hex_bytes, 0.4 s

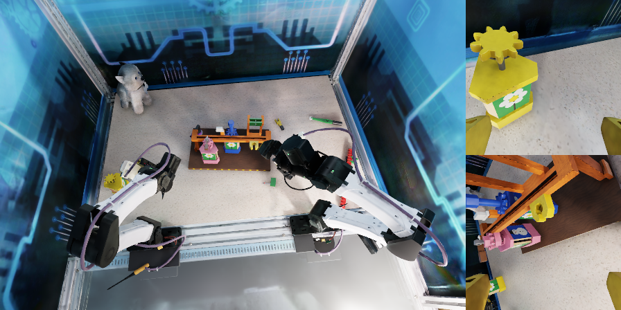R 113 760 391, -48 67 57, 66 70 -27, 84. L -392 864 372, -81 46 37, 33 -16 93, 78. Camera 982, -2 89 47, 100 2 0

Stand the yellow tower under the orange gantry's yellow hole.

8008008008078068021997977488C58C384E857279
